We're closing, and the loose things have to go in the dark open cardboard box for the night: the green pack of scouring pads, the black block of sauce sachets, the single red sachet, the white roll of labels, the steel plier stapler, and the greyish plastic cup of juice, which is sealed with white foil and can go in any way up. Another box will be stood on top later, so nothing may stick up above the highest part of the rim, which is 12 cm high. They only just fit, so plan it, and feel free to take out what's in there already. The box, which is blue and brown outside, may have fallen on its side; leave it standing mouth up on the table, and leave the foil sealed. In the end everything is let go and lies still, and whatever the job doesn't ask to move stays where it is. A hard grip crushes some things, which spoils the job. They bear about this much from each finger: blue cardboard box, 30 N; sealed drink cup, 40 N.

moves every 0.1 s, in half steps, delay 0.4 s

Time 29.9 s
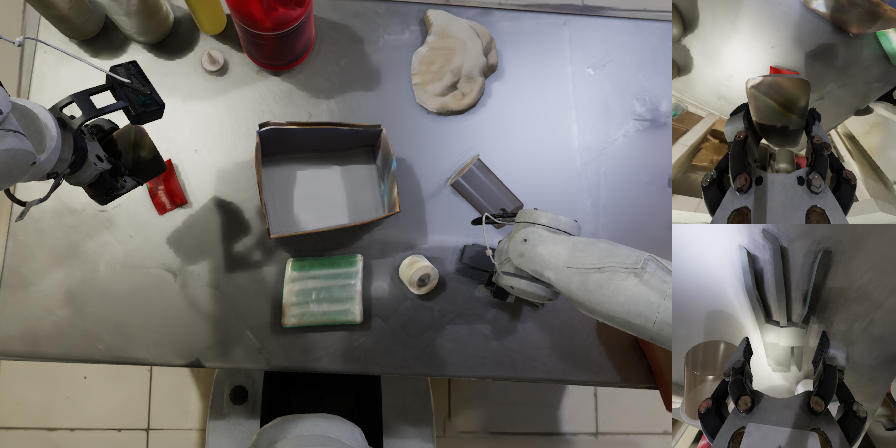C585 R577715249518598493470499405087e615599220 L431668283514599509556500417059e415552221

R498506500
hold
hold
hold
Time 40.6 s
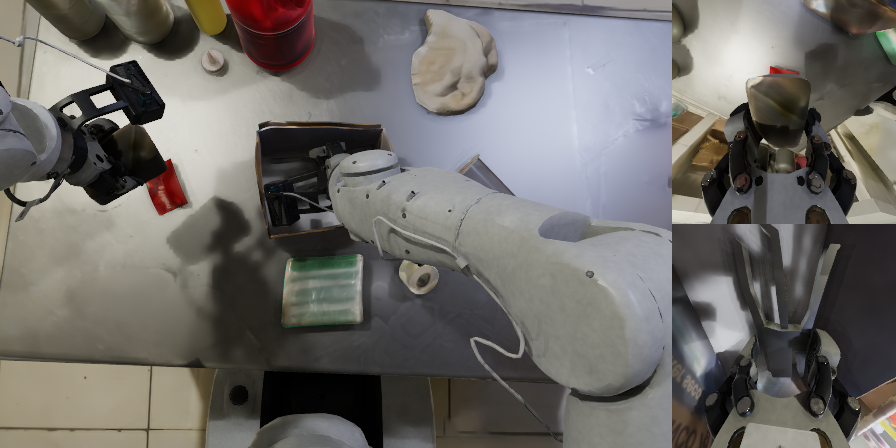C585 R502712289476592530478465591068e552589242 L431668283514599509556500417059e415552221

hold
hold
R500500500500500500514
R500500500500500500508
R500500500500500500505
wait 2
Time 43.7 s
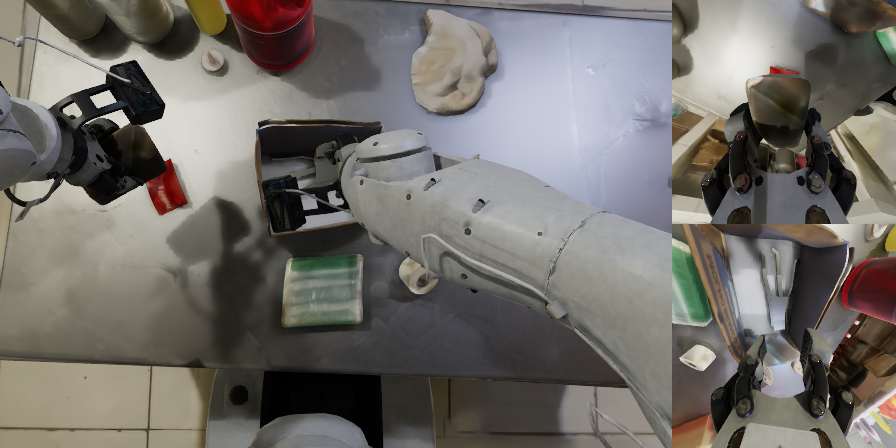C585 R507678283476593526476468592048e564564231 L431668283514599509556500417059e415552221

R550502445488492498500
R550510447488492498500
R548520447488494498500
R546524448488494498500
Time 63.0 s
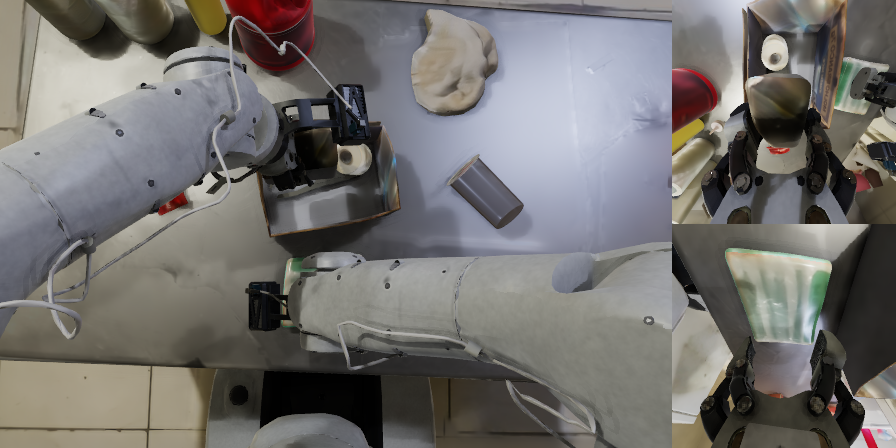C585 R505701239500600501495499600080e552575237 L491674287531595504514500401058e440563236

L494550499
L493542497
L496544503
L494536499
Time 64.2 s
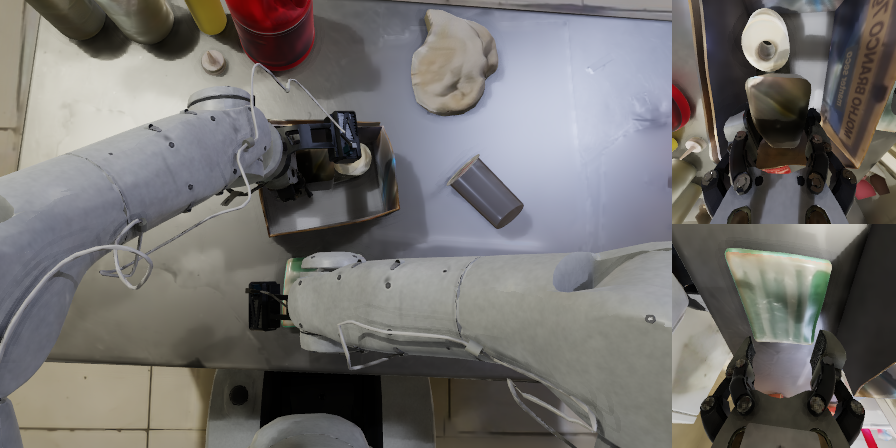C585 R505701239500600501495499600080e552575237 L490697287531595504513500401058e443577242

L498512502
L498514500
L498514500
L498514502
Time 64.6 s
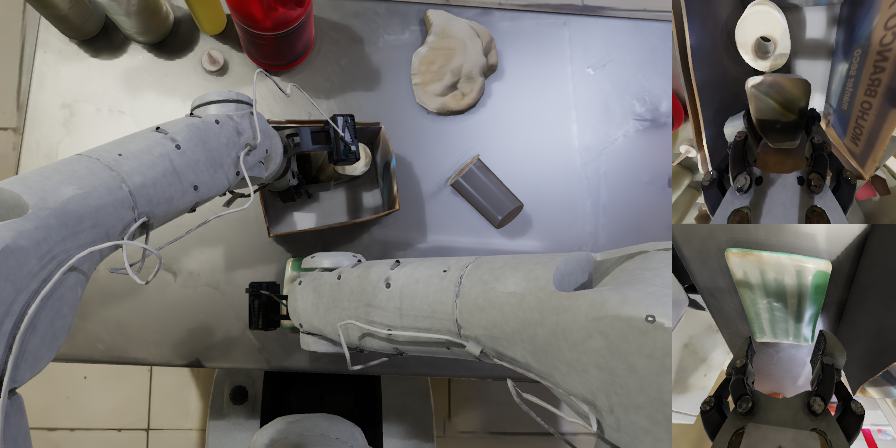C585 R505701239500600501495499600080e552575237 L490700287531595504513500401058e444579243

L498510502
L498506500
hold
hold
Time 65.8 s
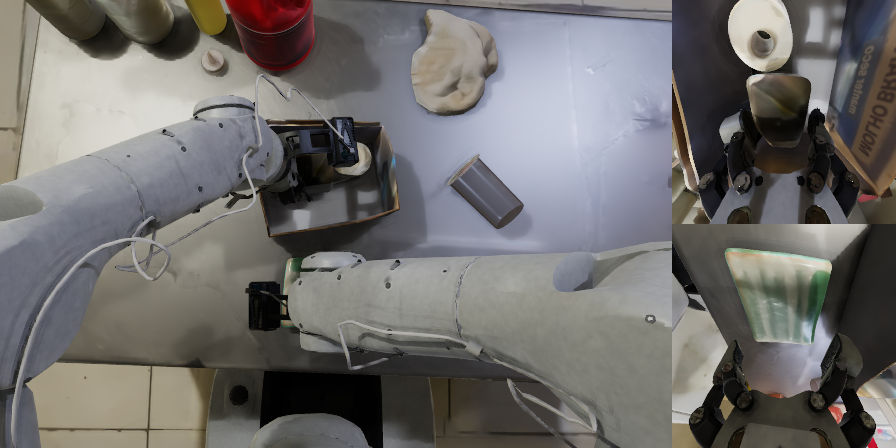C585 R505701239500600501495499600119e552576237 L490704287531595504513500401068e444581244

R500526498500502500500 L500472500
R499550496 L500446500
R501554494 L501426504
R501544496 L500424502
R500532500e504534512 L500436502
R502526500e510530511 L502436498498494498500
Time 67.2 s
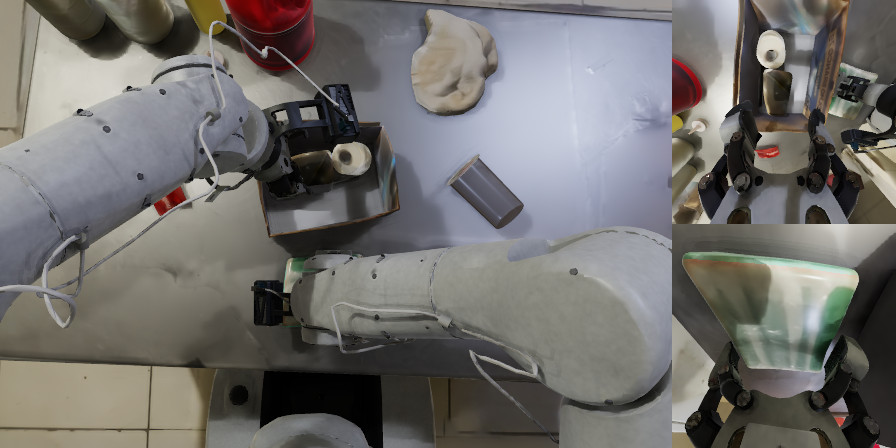C585 R505716239500600501496499600122e550588241 L490674284537593501528490405068e437561235

R502502498e509506503 L499436482482470487500
L499436482483470485500
L501438480483470485500
L499438480484470487500
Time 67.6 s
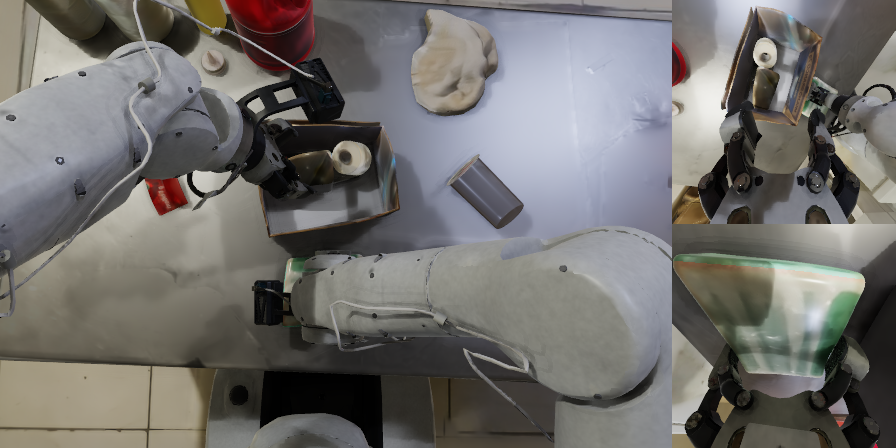C585 R505717239500600502496498600122e550589242 L490662280545589498547474415068e430556230

L499438480484472487500
L501438480484472487500
L501438480484472487500
L499442482484474487500
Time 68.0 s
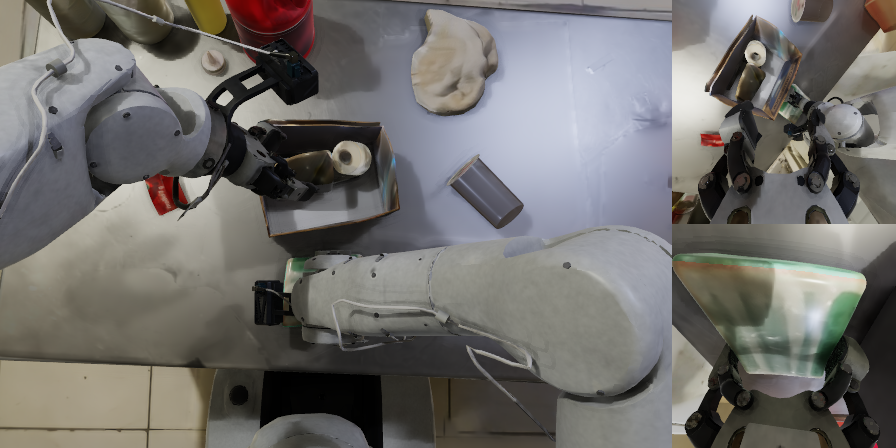C585 R505717239500600501496499600122e550590242 L490650276555584498561458432068e422551223

L500462488490484491500
L500470490493486493500
L500470490491486493500
L498472490491488493500
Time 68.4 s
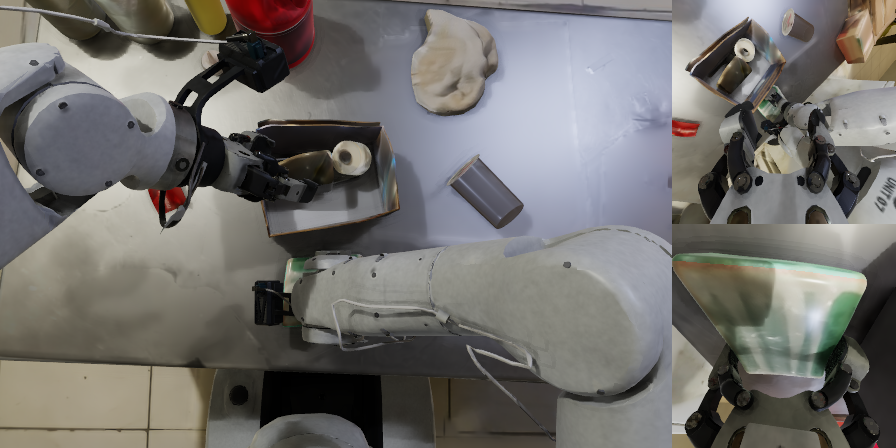C585 R505717238500600501496499600122e550590242 L490637272563578500568445452068e416547217

L499478492493490495500
L499484494495492497500
L499486494497494496500
L499486494497494496500
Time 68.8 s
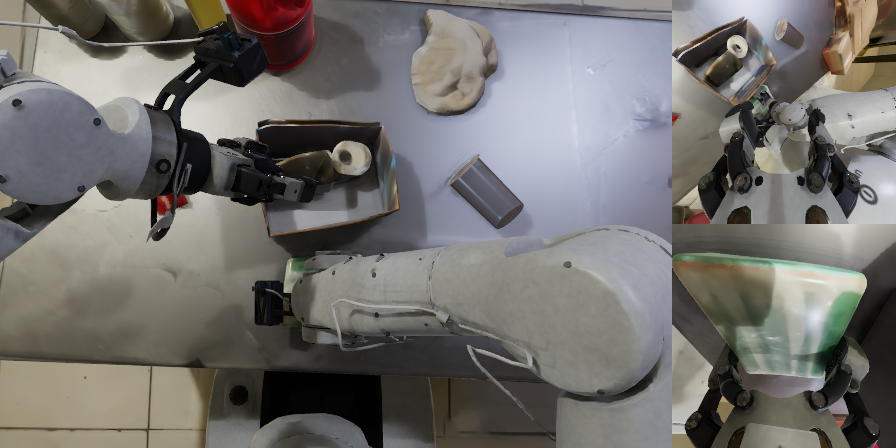C585 R505717238500600501496499600122e550590242 L490632270566575502570439462068e412546212

L499486496495494497500
L501488496495494497500
L501488496495494497500
L499490496
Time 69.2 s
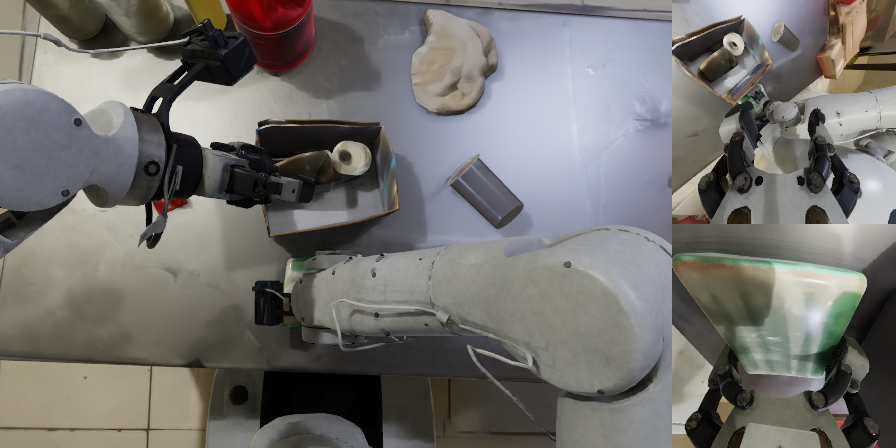C585 R505717238500600501496499600122e550590242 L490629269568573503570437467068e410545210

L500496498
hold
hold
hold
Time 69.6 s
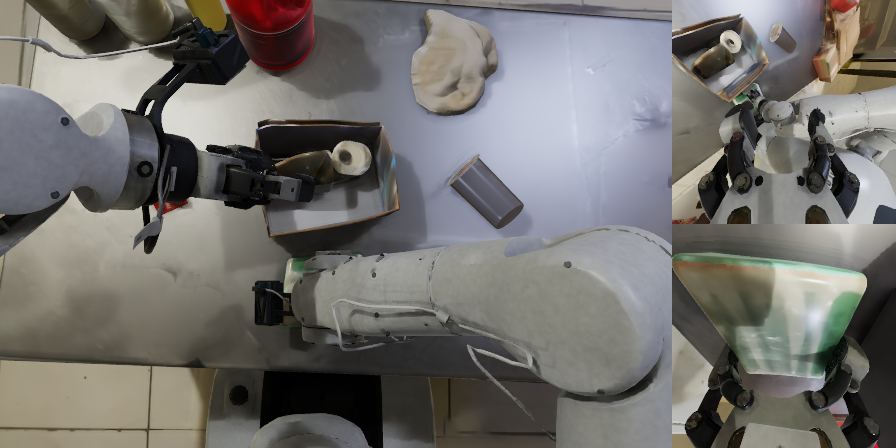C585 R505717238500600501496499600122e550590242 L490627268569572504570435471068e409545209

R500500500500500500460
R500500500500500500460
R500500500500500500460
R500500500500500500460
R500500500500500500460
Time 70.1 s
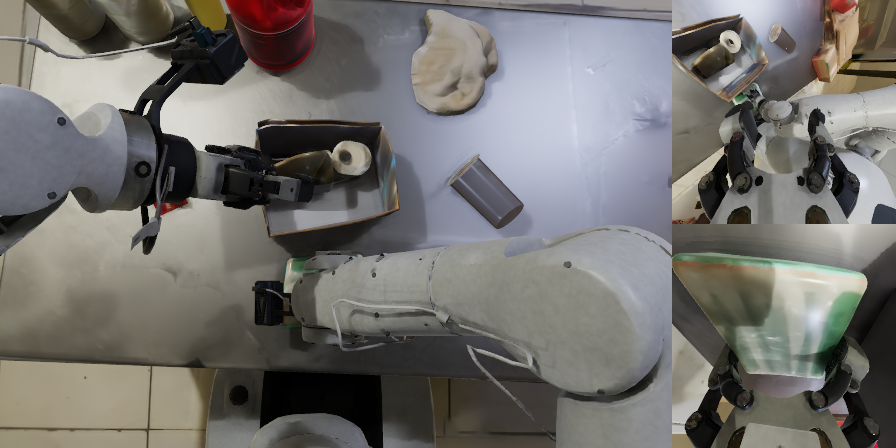C585 R505717238500600501496499600121e550590242 L490627268569572504570435471068e409545208

R500476500
R500452500500502502490
R495430509501504504490
R494420515501506504490
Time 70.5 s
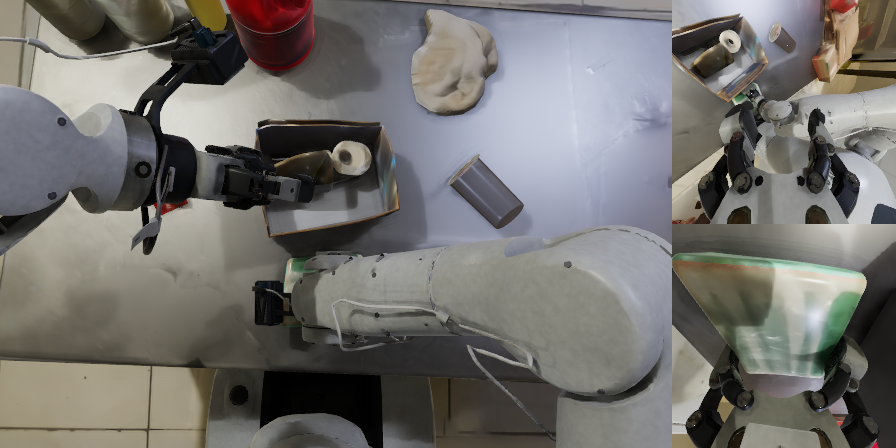C585 R505717238500600501496499600120e551590242 L490627268569572504570434471068e409545208

R495400519499512508490
R495386521500516512490
R496378525500520514490
R496376523498520514490
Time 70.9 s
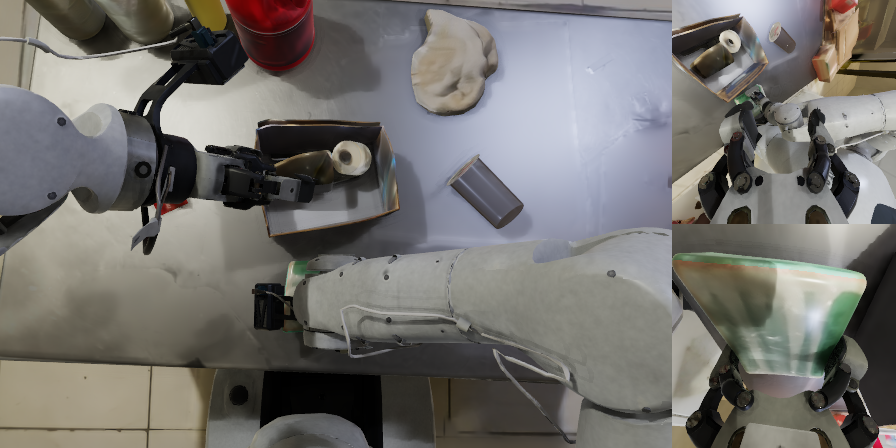C585 R506706237500600499499501600120e556582240 L490627268569572504570434472068e409545208

R496388527497526517490
R497400529495532519490
R501428528495534519490
R501448528495534519490
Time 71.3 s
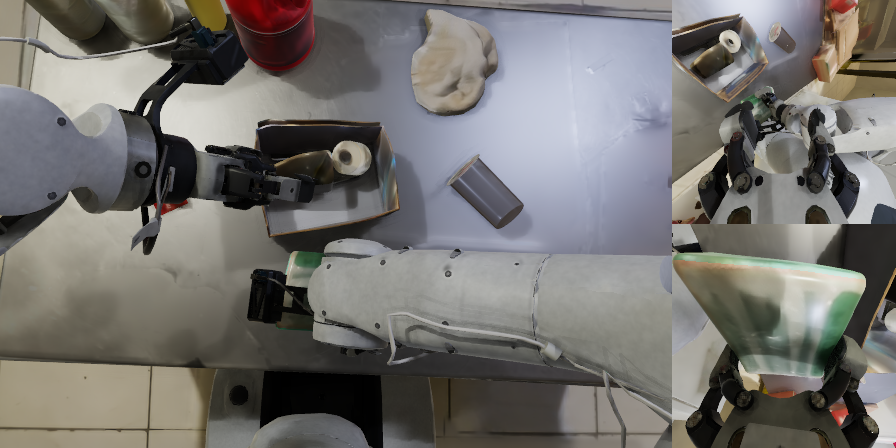C585 R507687238493600496510505599120e567571235 L490627268569572504570434472068e409545208

R500470526493534519490
R500482526493534519490
R502492524493534519490
R504494524493534519490
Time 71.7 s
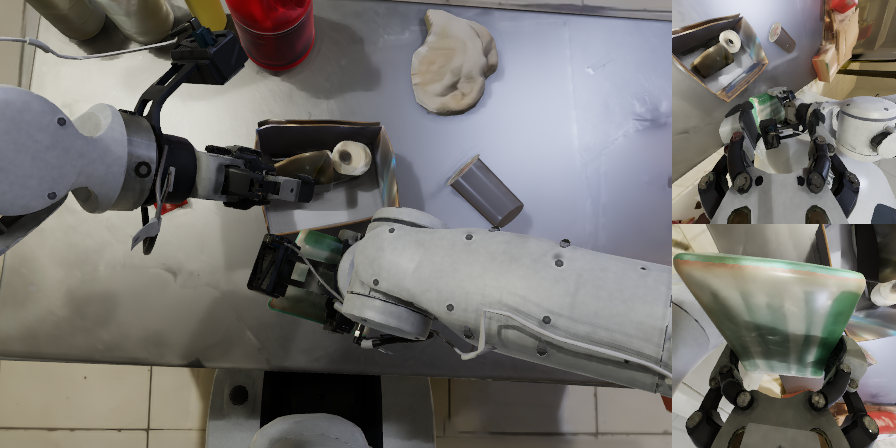C585 R507671242480598493531513594119e581566229 L490627268569572504570434472068e409545208

R504494524493534519490
R504492524491534520490
R504492524491534520490
R504490526493534517490
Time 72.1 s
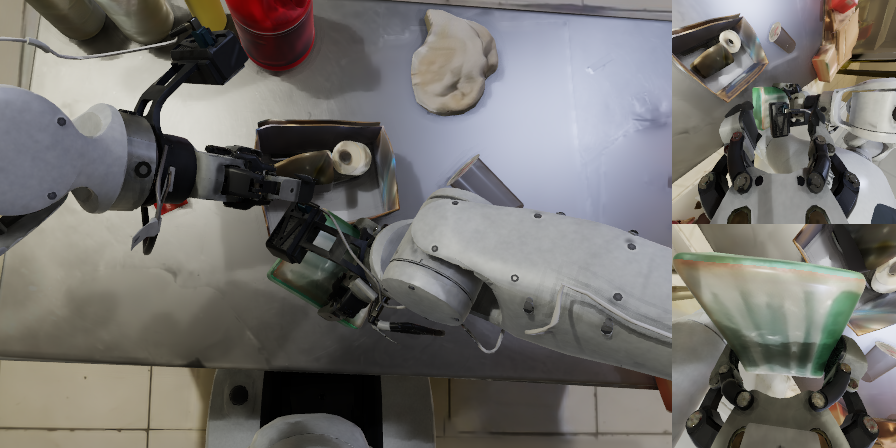C585 R507668246464593494552525582119e593569226 L490627268569572504570434472068e409545208

R504488524493534517490
R504488526493534519490
R504488526491536520490
R506486523491536518490
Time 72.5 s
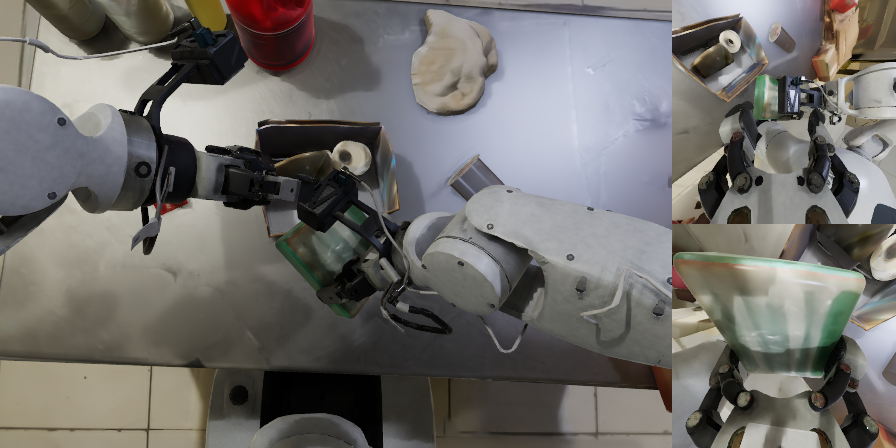C585 R508666250452587498566538565119e601574223 L490627268569572504570434472068e409545208

R506482523493534517490
R506480525493534519490
R506480525493534519490
R506478525493534517490
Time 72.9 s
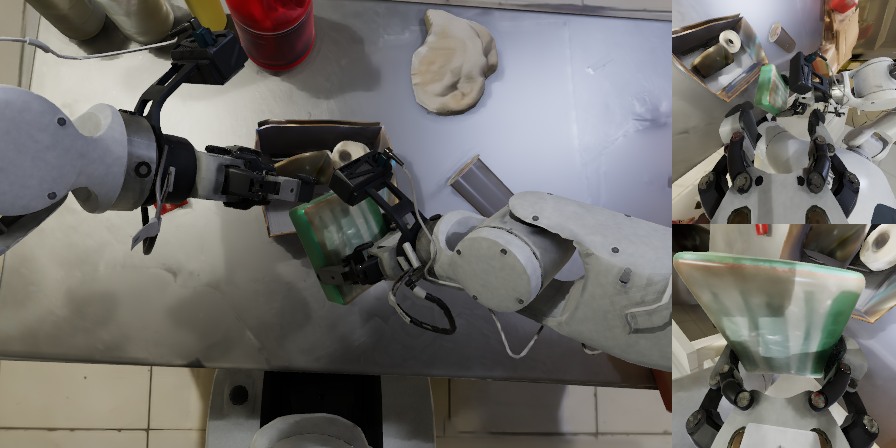C585 R508664253441580505573551545119e609579219 L490627268569572504570434472068e409545208

R504476524493534517490
R504474524493532517490
R505478519494526515490
R505480519496520511490
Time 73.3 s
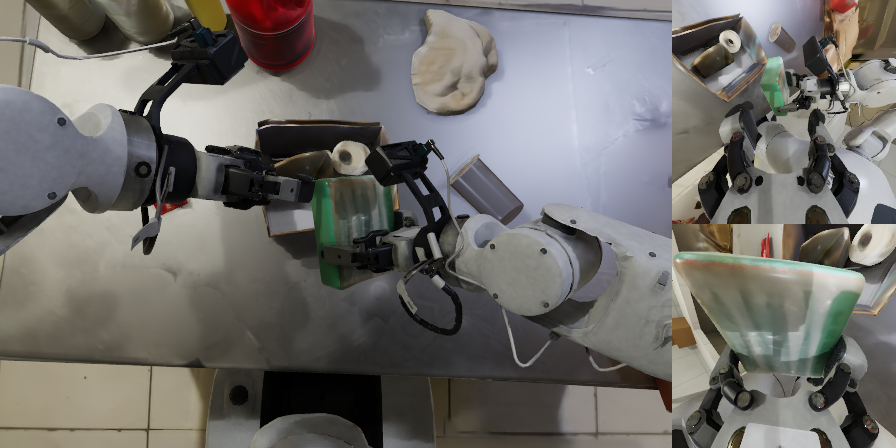C585 R509661257433573515574563523119e616584214 L490627268569572504570434472068e409545208

R504488512499512504490
R502492510
R501494508
R502494510
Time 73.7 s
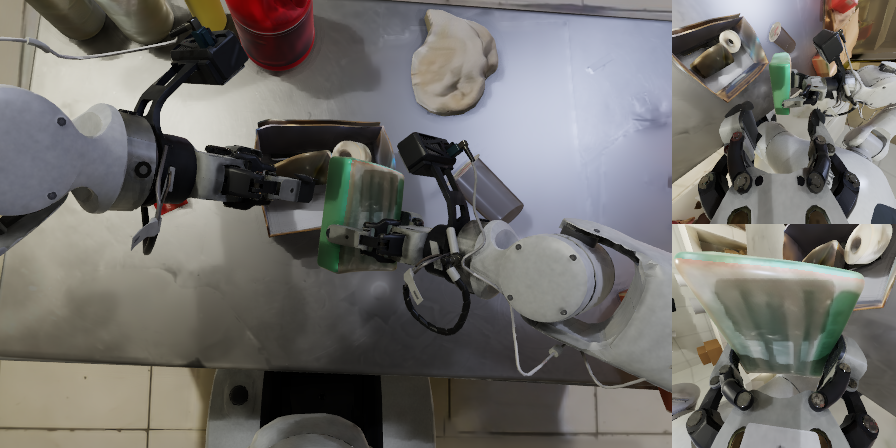C585 R509657260430567524570571505119e619587210 L490627268569572504570434472068e409545208

R501494508
R501494508
R501496508
R501496506
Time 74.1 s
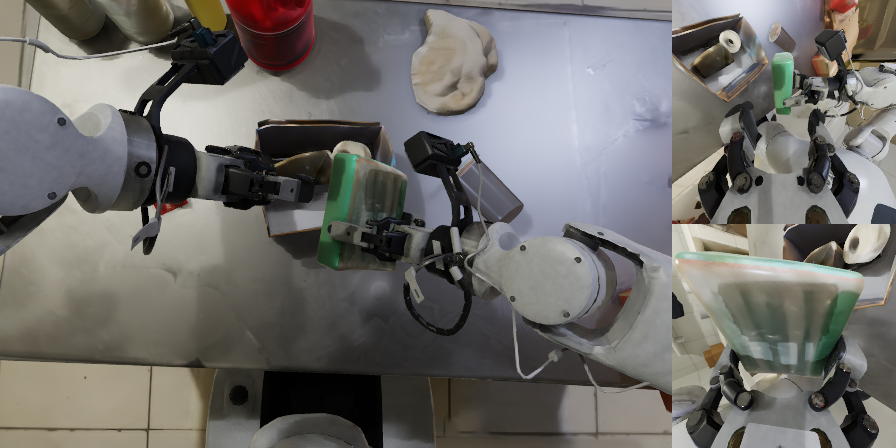C585 R510657260430567525570572504119e620588209 L490627268569572504570434472068e409545208

hold
hold
hold
hold
L516516501
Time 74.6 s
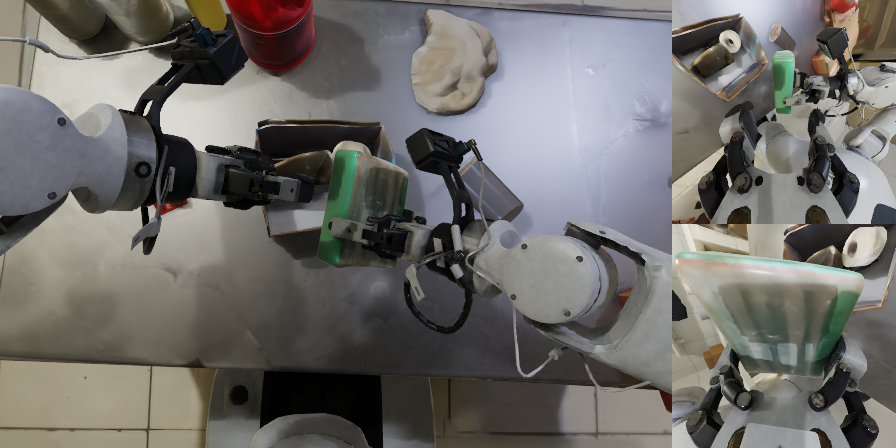C585 R510656261430567526570572504119e620588209 L490627268569572504570434472068e410545209

L531532503
L542546499
L546550498
L548550498
L542544499
L531532503
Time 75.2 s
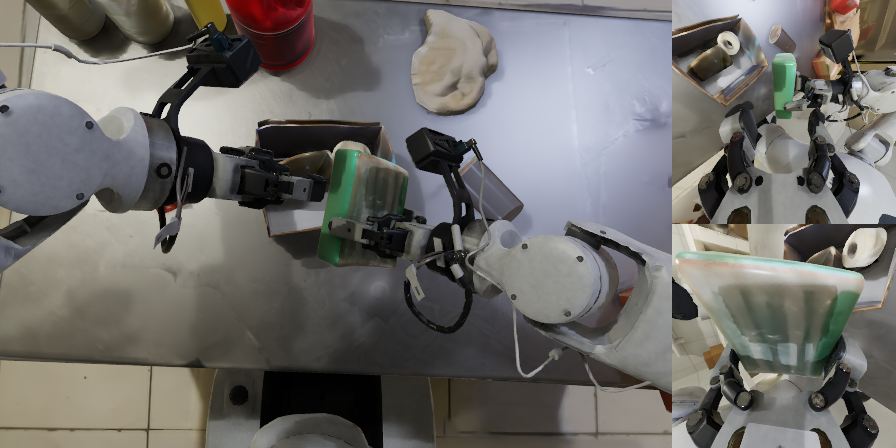C585 R510656261430567526570572504119e620588209 L494631269569572504570434472068e412546212

L525524502
L523520502
L521518503
L517514503
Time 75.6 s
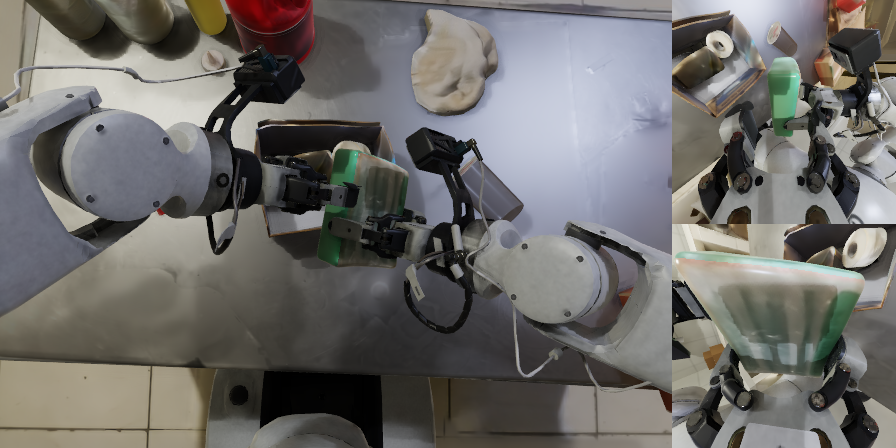C585 R510656261430567526570572504119e620588209 L503641269569572503570435472068e418548219

L512510502
L511508502
L511506502
L511506502
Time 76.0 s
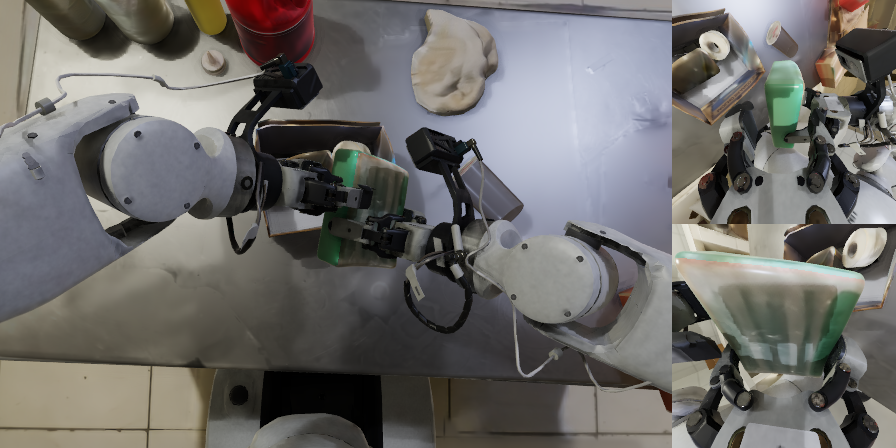C585 R510656261430567526570572504119e620588209 L507645269569572503570435472068e421550222

L511508504
L511508504
L509504503
L504500501
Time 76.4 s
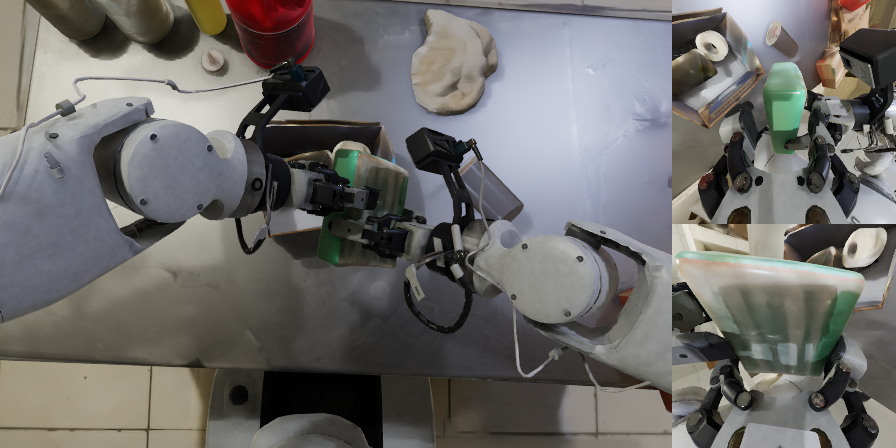C585 R510656261430567526570572504119e620588209 L508646269569572503570434472068e423551224

hold
hold
hold
hold
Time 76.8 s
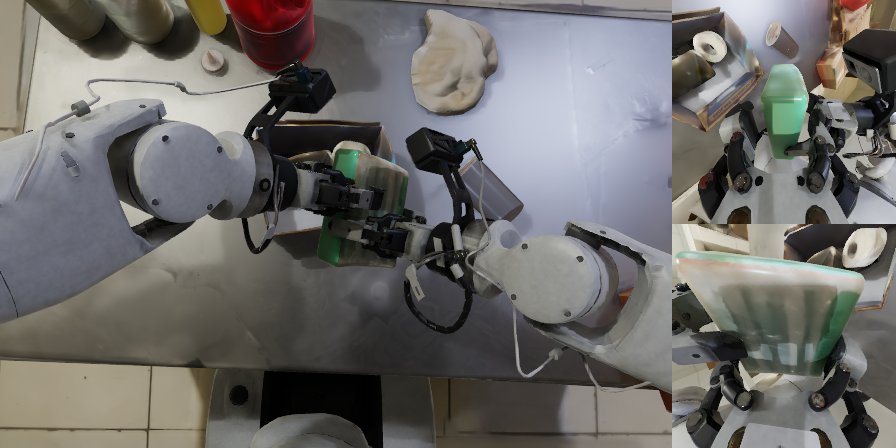C585 R510656261430567526570572504118e620588209 L510648269569572503570434472068e424552225

L500498502502500500460
L500498502502500500460
L500500500500500500460
L498502500500498502463
L498502500500498502469
L498502500500500500470
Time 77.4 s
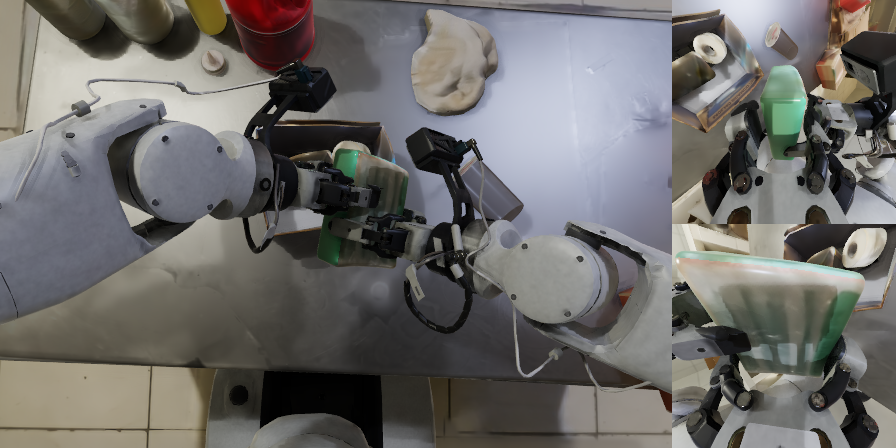C585 R510656261430567526570572504118e620588209 L510647269570572504570434471038e424551225

L498502500500500500470
hold
hold
hold
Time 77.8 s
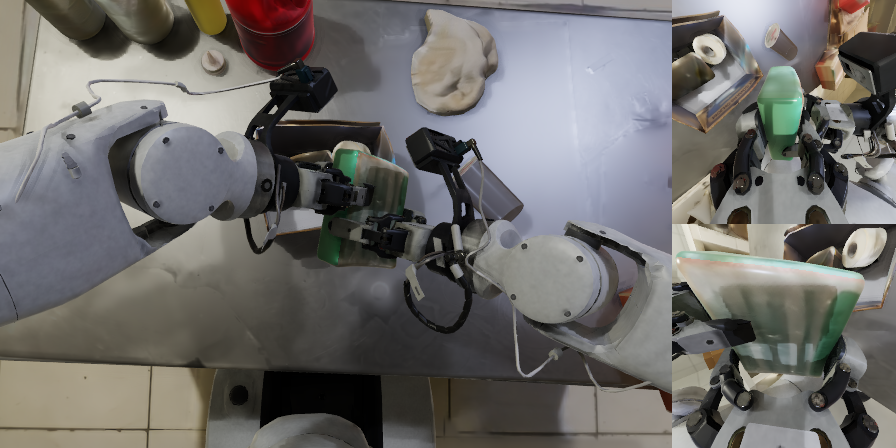C585 R510656261430567526570571504118e620588209 L510647269569572504570434472031e424551224

hold
hold
R500500500500500502514
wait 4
L504498499
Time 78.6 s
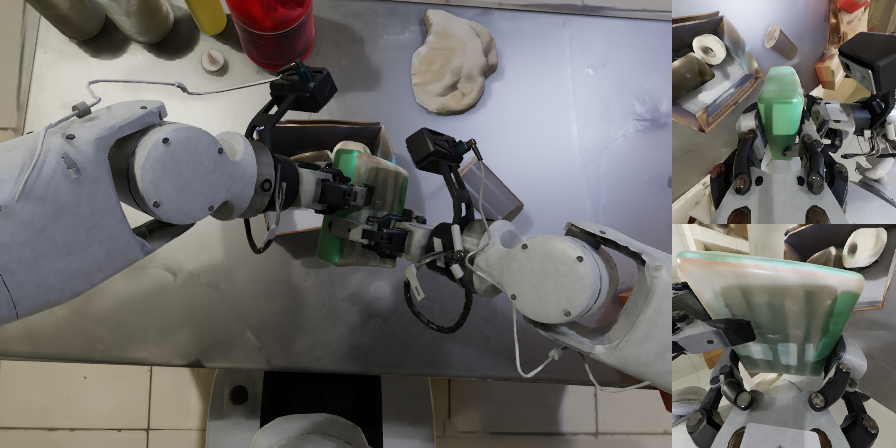C585 R510656261430566526569572504121e620588209 L510647269569572504570434472031e424551224

R519484493 L504498499
R538466485 L504498499
R557460486499496496500
R563462487499494492500
R554470495501496494500
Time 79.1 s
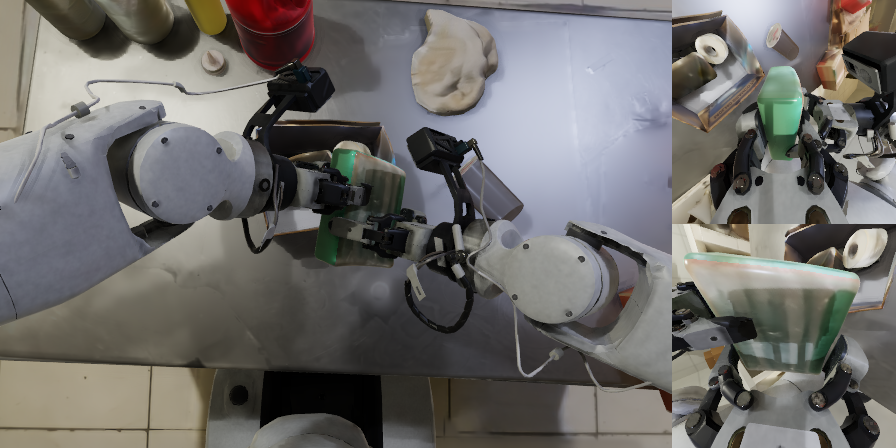C585 R511655261429566526569572504121e622588206 L510648269569572504570435472031e424551224

R546502509500488486500
R548536518496478476500
R549548526495476472500 L498502500503508506490
R549552524493476471500 L496506501506516509490
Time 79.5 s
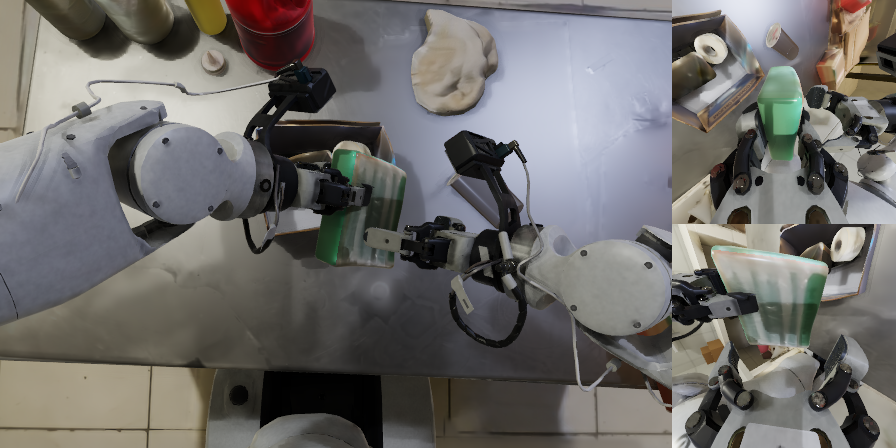C585 R521649258431569523571570506121e626589198 L510647269569572504570435472031e424551225

R548552522493476471500 L494510501509522515490
R550552522493476471500 L492514503509526519490
R550554522493476471500 L492514503511530518490
R548554522493476471500 L493514505511530518490
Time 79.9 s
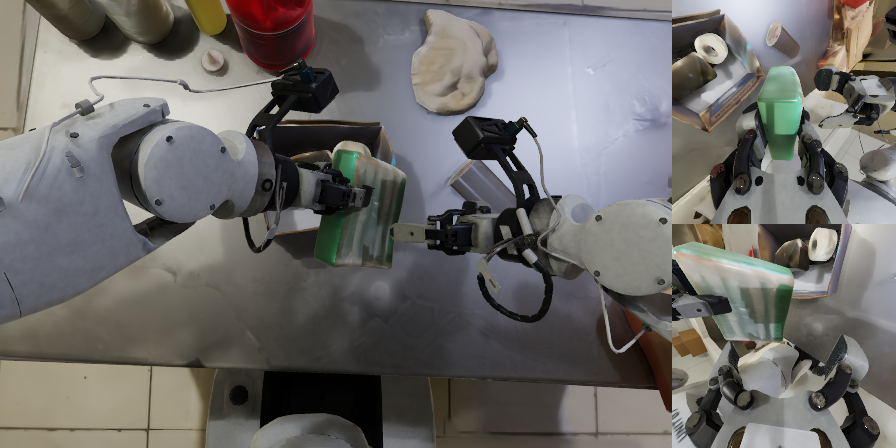C585 R532656262442581510581556518121e622585203 L509648269567574502570437466031e426551225

R548552522493476471500 L492516503511530518490
R550552520493474473500 L492514503511530518490
R550552520493474473500 L492514503511530518490
R550554520493476471500 L492514503512530520490
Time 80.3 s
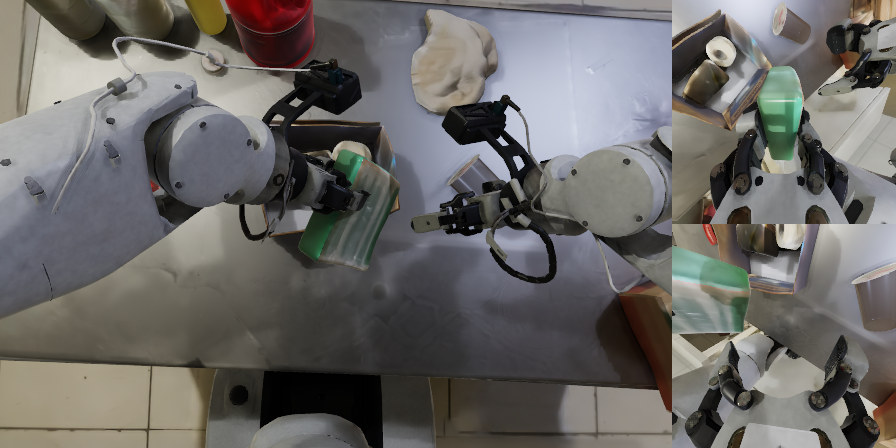C585 R542666266459591497586540532121e615580213 L507651269556583495569450448031e432551226

R548552522493476471500 L492516503512530520490
R548552520493476471500 L492514503511530518490
R550552520493476471500 L492514503511530518490
R548550518493476471500 L492514503511528518490
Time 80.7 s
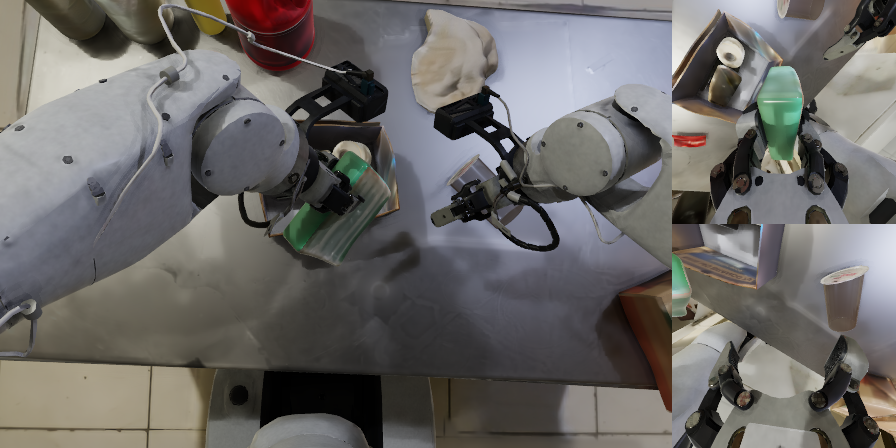C585 R552676271479597488585524547121e605579222 L505654270542590490561464430031e439551227

R530532511495486483500 L496508503506518511490
R524528508496488487500 L494506503506516511490
R528528511497486484500 L492508503508518513490
R528530510495486483500 L494508501506516511490
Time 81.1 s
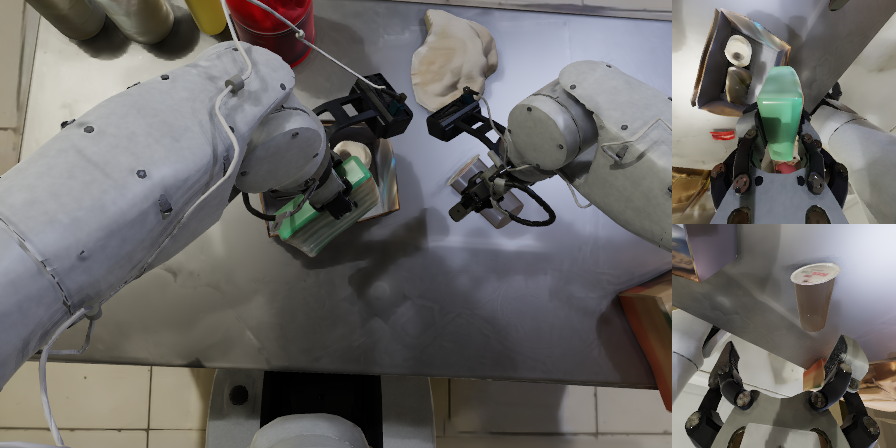C585 R562686275502598482579509561121e596582230 L504657271528596490548477415031e446552227

R519520505496490488500 L496504503503510508490
R515516506498492490500 L495506505506512509490
R515514506499492492500e475500510 L494508503506516511490
R513514504497494492500e475500510 L496506501506516509490
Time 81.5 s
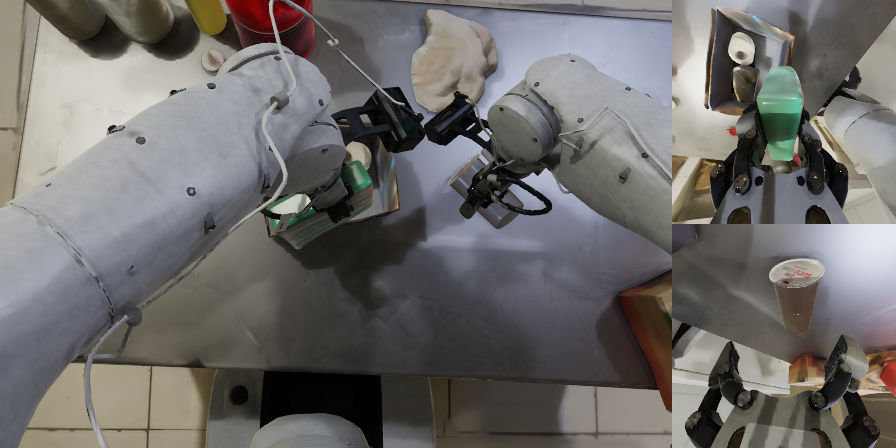C585 R567691278513597481573503568121e590584235 L503658271520598491540484410031e450552227

R513510504499496492500 L496504503505512507490
R508506501 L498502502503508506490
R504504499 L496506503505514507490
L492508503508520513490e505506503
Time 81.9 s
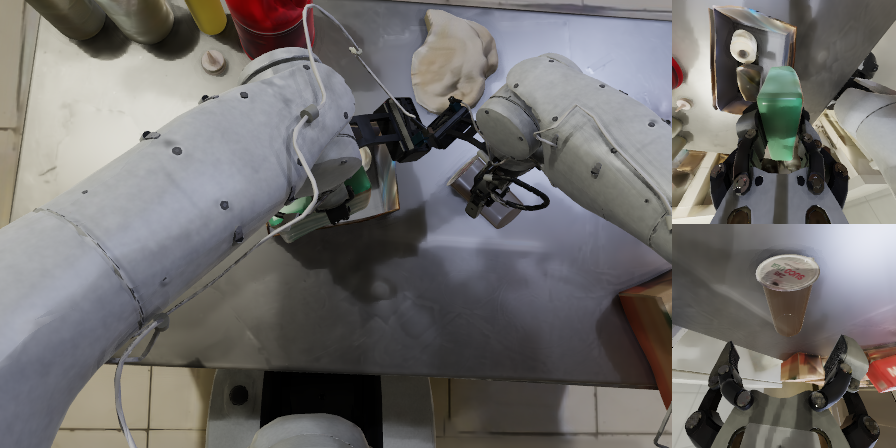C585 R570694279519596481570500572121e586586237 L502659271513599493531489406031e454553226

L494508501508518511490e501506506
L498508500506514509490
L496508501506514509490
L498504500503510506490
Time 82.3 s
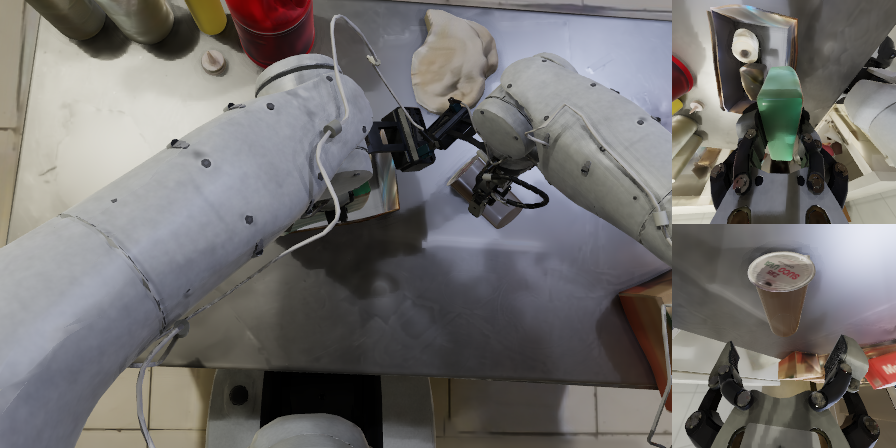C585 R571694279521596481569499572121e585586237 L501660272506600496522495403031e456553226

Re490494502 Le495504505
Re492494501
hold
hold
